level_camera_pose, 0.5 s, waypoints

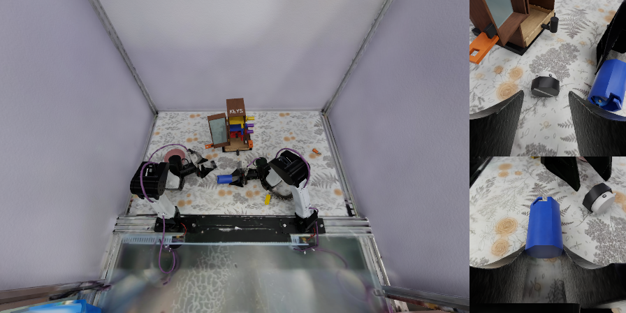R -38 939 412, -99 14 -4, -4 0 100, 46. L -160 904 487, 83 18 52, 53 -2 -85, 65. Camera 957, -2 86 51, 100 2 0
R491735353401514496496500600046 L460726372583518552553498415065

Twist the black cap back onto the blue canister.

R491735353401514497497500600000 L464732375584517551552499415066
